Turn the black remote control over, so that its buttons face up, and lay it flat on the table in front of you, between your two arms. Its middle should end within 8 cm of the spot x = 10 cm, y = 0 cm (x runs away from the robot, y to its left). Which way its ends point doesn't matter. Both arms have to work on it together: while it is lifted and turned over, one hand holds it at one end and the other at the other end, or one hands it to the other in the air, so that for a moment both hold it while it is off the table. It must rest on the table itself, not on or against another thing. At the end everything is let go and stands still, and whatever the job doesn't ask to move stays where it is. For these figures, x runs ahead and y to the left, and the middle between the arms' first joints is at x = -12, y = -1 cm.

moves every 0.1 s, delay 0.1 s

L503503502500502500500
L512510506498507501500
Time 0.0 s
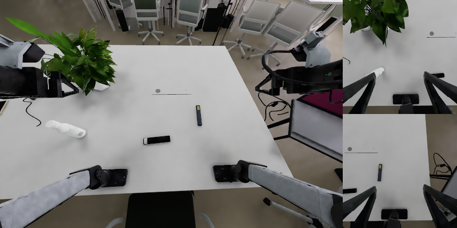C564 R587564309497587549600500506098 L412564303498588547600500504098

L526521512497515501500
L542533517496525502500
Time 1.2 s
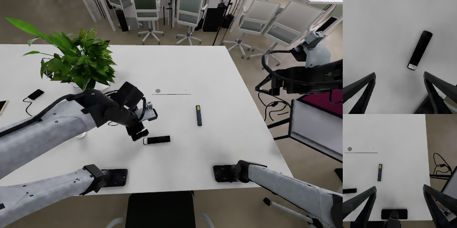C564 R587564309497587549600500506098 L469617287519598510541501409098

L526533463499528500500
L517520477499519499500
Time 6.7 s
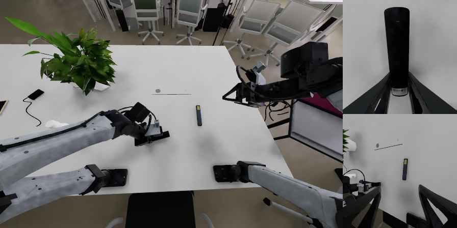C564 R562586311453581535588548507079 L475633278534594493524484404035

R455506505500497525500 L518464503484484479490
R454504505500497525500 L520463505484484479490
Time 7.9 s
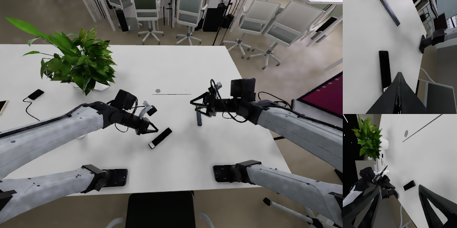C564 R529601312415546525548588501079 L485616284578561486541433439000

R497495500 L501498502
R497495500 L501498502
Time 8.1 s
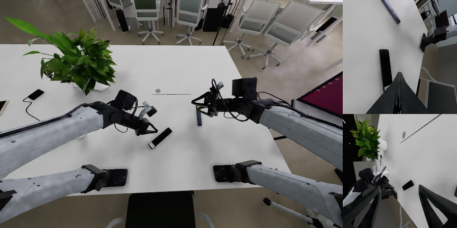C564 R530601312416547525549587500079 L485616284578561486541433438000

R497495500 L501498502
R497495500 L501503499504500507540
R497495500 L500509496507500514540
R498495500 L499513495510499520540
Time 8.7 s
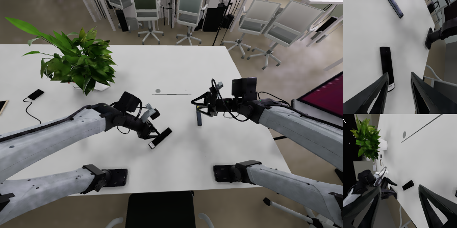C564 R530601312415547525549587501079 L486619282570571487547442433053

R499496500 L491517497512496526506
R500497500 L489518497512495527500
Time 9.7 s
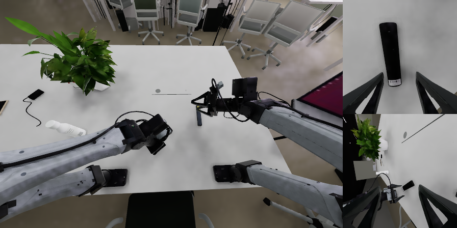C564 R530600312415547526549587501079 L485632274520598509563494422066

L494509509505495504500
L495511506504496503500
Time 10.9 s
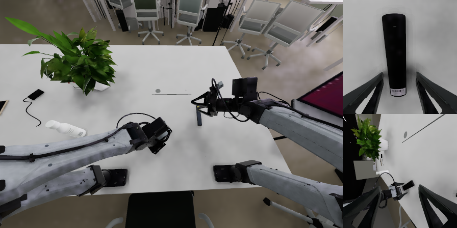C564 R530600312415547525549587502079 L484639275516598512565498424066

L497501503502498501500
L498501502
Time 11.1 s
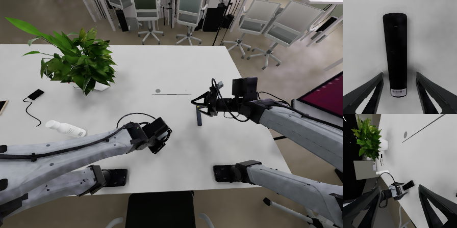C564 R530600312415546525549587502079 L483639276516598513566499425066

L498501501
hold
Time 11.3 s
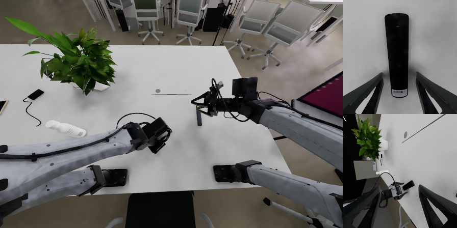C564 R530600312415546525548587502079 L483639276515598514566500425066

hold
hold
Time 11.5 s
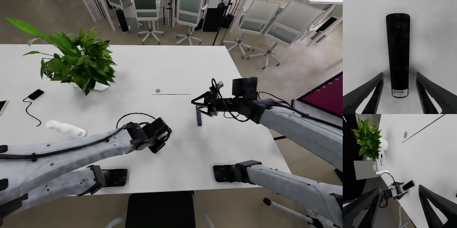C564 R530600312415546525548587502079 L483639276515598514567501425066

hold
hold
L499501500500500500460
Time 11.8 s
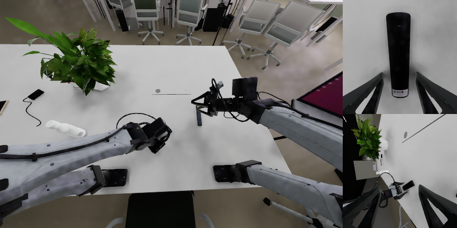C564 R530600312415546525548587502079 L483639276515598514567501425066

L499502501500500500460
L499501501500500500460
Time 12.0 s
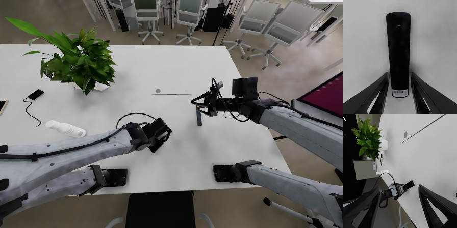C564 R530600312415546525548587502079 L483639276515598514567501425041

L499501501500500500466
L499501501500500500466
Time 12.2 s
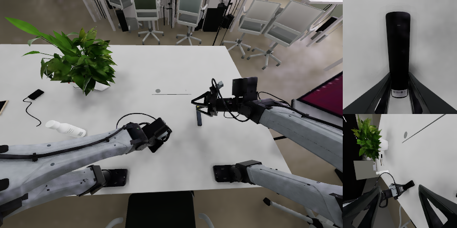C564 R530600312415546525548587502079 L483639276515598514567501425035

L499501501500500500466
hold
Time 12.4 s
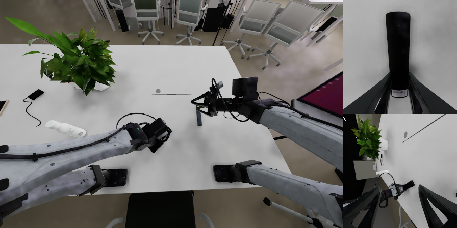C564 R530600312415546525548587502079 L483639276515598514567501426035

hold
L499494501499499498490
L500487501497498495490
L502479501495495489490
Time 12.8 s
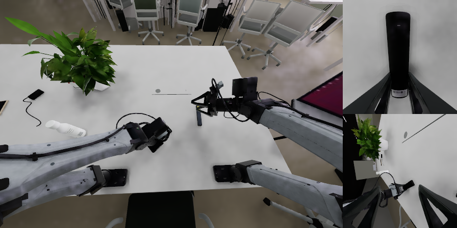C564 R530600312415546525548587502079 L483639277515598514568500426035

L505470500493494483490
L510465499492493477490
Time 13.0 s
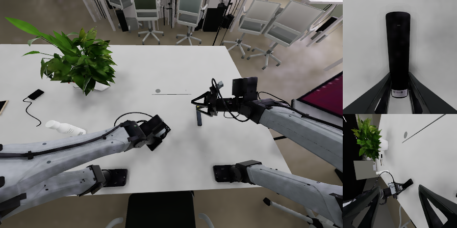C564 R530600312415546525548587502079 L482638278518597513570497429035

L512464498490492475490
R498499500500500501500 L514467498488492474490
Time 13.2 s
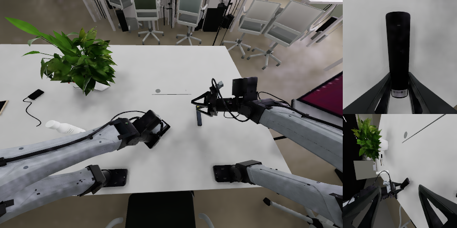C564 R530600312415546525548587502079 L482633280527595512573488433035

R497498501500500503500 L517467499488493473490
R495497501500499505500 L519466500488493472490
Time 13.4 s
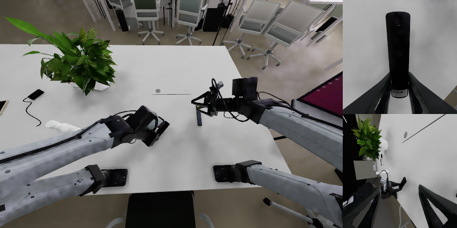C564 R530600312415546525548588503079 L482629280537593509575476438035

R493496501499499507500 L522463502489493470490
R490497500497498510500 L524461504490493469490
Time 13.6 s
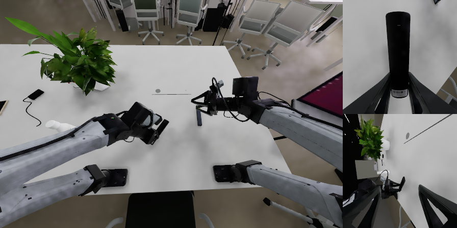C564 R529598313414544526546589505079 L483627281546589506576465445035

R487500499496498512500 L525460506491493469490
R484503498495497514500 L526460507491493468490
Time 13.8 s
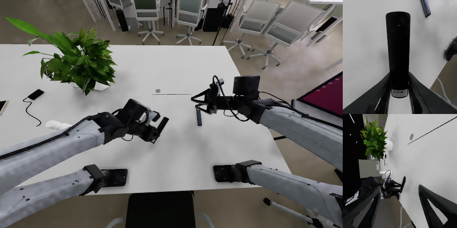C564 R528596313412539526542591507079 L484623283556583505574453452035

R481507497493497515500 L526459508491493468490
R478506498494497515500 L526457510492492468490
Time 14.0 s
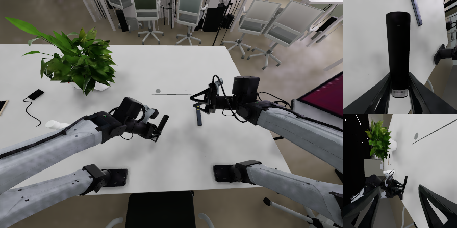C564 R526595313409533525536593507079 L486621284565576504571442459035

R476503499495497516500 L526455511493493467490
R475501499496497516500 L526453513494493467490
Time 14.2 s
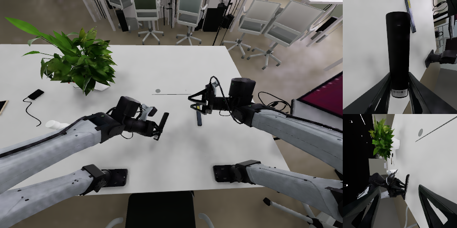C564 R522596313406527523529596505079 L488618286573568505566432467034

R476500499497498516500 L526453514494493467490
R475500499496498517500 L526451516495493467490
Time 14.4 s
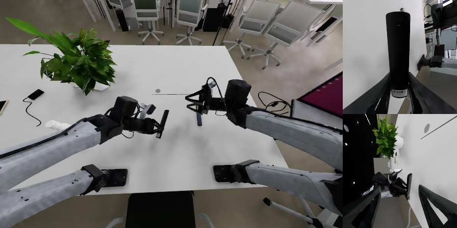C564 R519596313404520520521598505079 L490615288581559507559423476035

R475500499496498518500 L525452517495493467490
R476500498496499516500 L523454517495493467490
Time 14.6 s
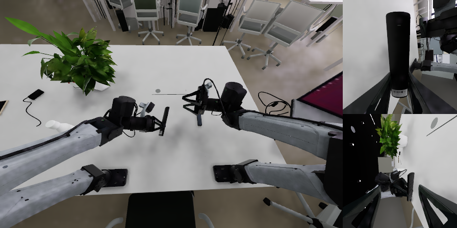C564 R514596313403513519514599504079 L493611290587548510550415483034

R478498497496499514500 L521456516495493468490
R480495498498501510500 L519456515496493468490
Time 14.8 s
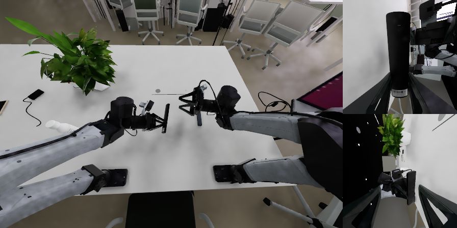C564 R510597313401506516507600502079 L495609292591538514539409491034

R482497499498502506500 L518454514498492467490
R484500501498503504500 L516455510500493469490
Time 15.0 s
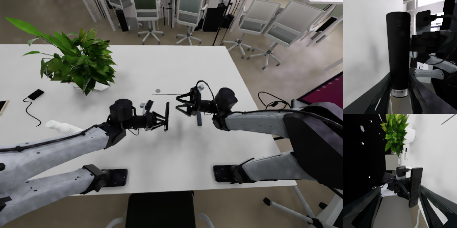C564 R507595312401501514502600502079 L497608295594528518529404499034

R486503503497504502500 L513456508502494472490
R490506506497504501500 L510457506505496478490
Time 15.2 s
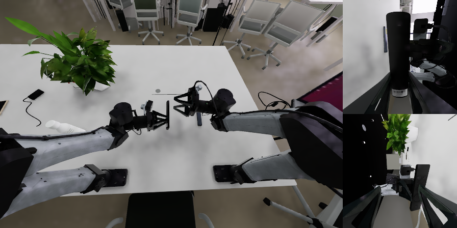C564 R504594311401499513500600503079 L499607296596519522518402506034

R491507506497504500500 L507461505507498484490
R491508506497504500500 L505467501508500489490
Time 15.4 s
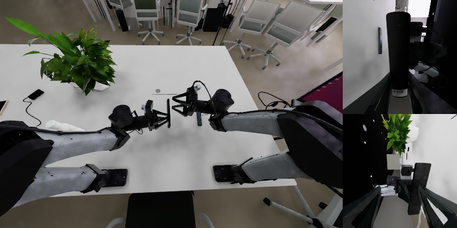C564 R503594311401499513499600503079 L499604297596511525509401508034

R490508505496504500500 L505475499507501492490
R490509504496503500500 L505480498507502494490
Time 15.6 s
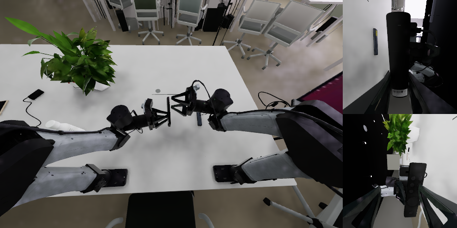C564 R502594311401499514499600503079 L500601298596507526506400507034

R490509504496503500500 L505483498506502495490
R492509504497503499500 L504486498506502496490
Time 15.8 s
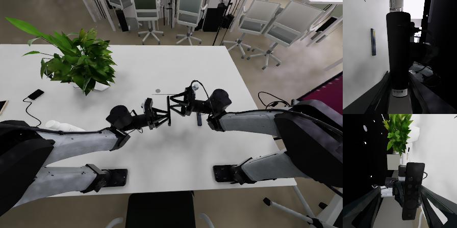C564 R500594311401498514499600503079 L500600298596505526504400505034

R494509503497503499500 L504490498504502498490
R494510502496502499500 L504491496504502498490
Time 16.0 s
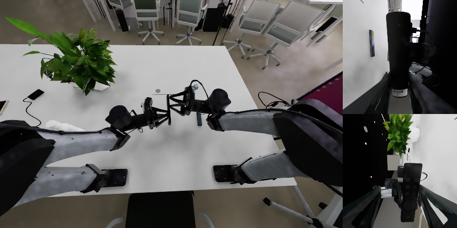C564 R500593312401498515499600503079 L500599299596504527503400504034

R494510501496502499500 L504493496503503499490
R495510501496502499500 L503493496503503499490
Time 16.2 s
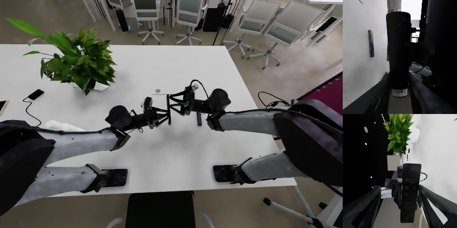C564 R500593312401498515499600504079 L500598298596503527502400503034

R496511501496502499500 L501496499
R499510503496502499500 L498498503
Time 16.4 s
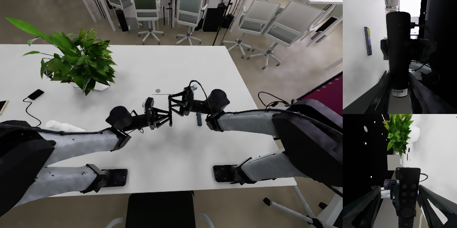C564 R499594311401498515499600503079 L501597296597501524501400502034

R500507503497502499500 L498499504
R501503501 L498500504
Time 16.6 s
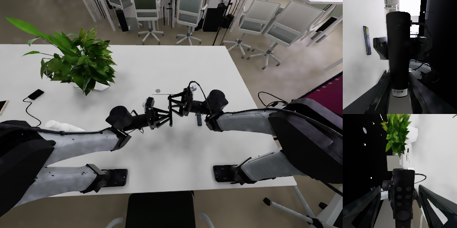C564 R498595312401499516500600501079 L502597296597501523501400501034

L498500503
L498501503
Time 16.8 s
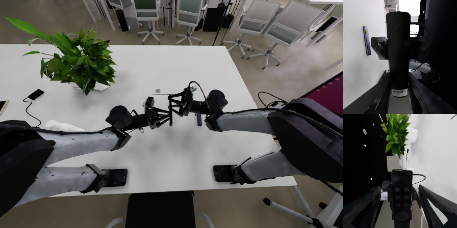C564 R498596313401500517500600501079 L502597297597501523501400501034

L498502502
L499501501
